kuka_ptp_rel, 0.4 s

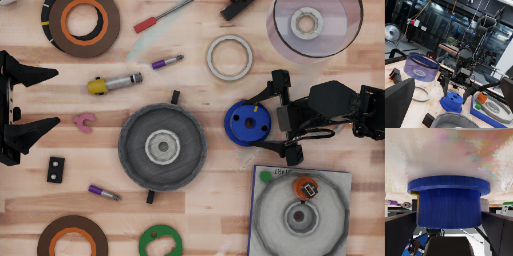R joints -12 103 13 61 -19 -10, 15 -113 37, -15 87 -46, -99 -17 0, 74. L joints 12 -1 0 5 0 -25, 51 221 215, 22 -97 8, -90 -17 41, 80. Camera 4 6 856, 0 0 -100, 1 -100 0

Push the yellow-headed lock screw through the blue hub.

R: PTP_REL {A1 -0.12, A2 -8.62, A3 0.66, A4 -9.31, A5 -0.13, A6 -0.03}
R: GRIP(32.1)
L: PTP_REL {A1 2.13, A2 15.45, A3 6.28, A4 -6.16, A5 1.08, A6 7.27}
L: GRIP(66.1)
